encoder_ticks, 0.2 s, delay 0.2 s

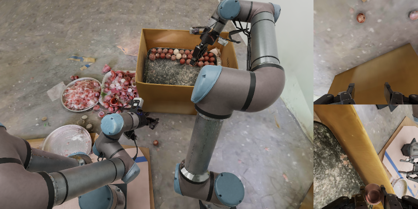R joints 72 -61 61 -58 -70 -70, 589 -203 412, -37 48 -80, -61 52 59, 29. L joints 38 -100 155 -187 -87 -6, 364 23 271, 46 -50 -73, 70 71 -5, 54. Camera -80 14 1112, 52 -2 -85, -6 -100 -2
2870,1349,2746,1392,1247,1250,29,2482,906,3813,-82,1057,1976,54

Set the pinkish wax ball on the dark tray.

2851,1217,3070,782,1062,1266,0,2436,1137,3653,307,1029,1878,54
